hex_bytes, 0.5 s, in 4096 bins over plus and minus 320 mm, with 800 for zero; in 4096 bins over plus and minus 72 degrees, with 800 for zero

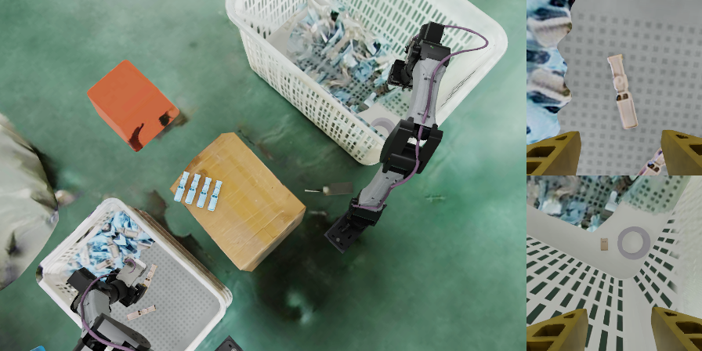R 415 1054 566, 6 97 23, 97 0 -26, 41. L -412 1290 -9, 19 95 25, 84 -3 -55, 54. Camera 1506, 0 97 26, 100 0 0

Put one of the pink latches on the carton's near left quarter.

8008008008008008008F27C080097C8017FE7FC6D2
